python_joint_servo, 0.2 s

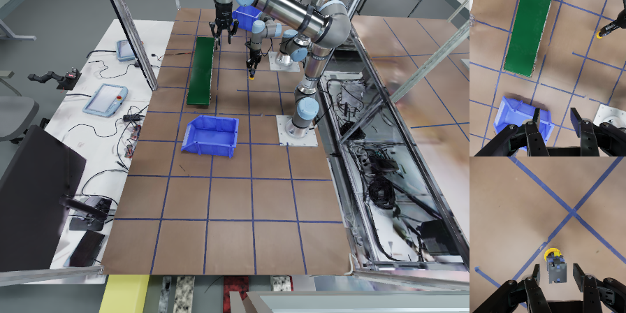R joints 107 -99 139 -130 -91 64, 282 -149 80, 0 0 -100, -74 -67 0, 54. L joints -98 -95 -66 -109 90 65, 487 177 466, 0 0 -100, -95 -32 0, 50. Camera 446 1133 1019, -3 -48 -88, -100 -1 4
right.servo_j([1.863, -1.731, 2.424, -2.277, -1.583, 1.123])
right.gripper.move(0.054)
left.servo_j([-1.707, -1.652, -1.151, -1.897, 1.576, 1.135])
left.gripper.move(0.050)

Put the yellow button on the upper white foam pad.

right.servo_j([1.863, -1.709, 2.436, -2.312, -1.584, 1.122])
left.gripper.move(0.051)
